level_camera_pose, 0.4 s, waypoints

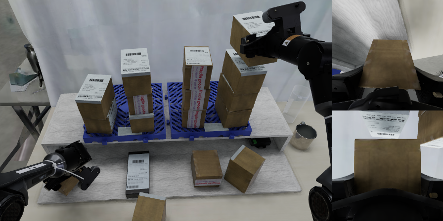R 247 313 576, -15 36 92, -98 7 -19, 78. L -344 712 422, -50 82 27, -46 1 -89, 90. Camera 828, 0 71 71, 100 0 0
R562578394485536592402507481078 L414678355450582527454501411090

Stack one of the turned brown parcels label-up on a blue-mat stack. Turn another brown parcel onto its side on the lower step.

R564585402485535592401500484060 L414684355450583526454500411060
